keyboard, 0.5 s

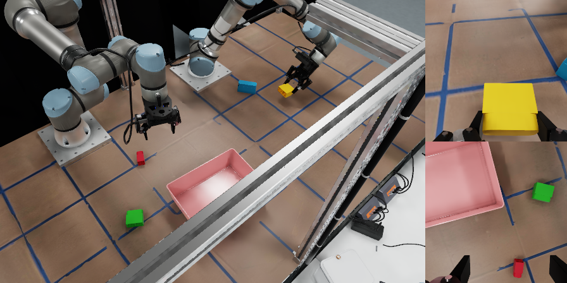R -167 853 728, -2 100 -8, -93 -4 -35, 88. L 396 1101 1257, -60 71 -37, -53 -1 85, 61. Camera 1172, 1 77 64, 100 -1 0

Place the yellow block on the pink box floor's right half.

R> d92 f68 w57 i2 e37 l2 L> a99 r12 s102 q6 x19
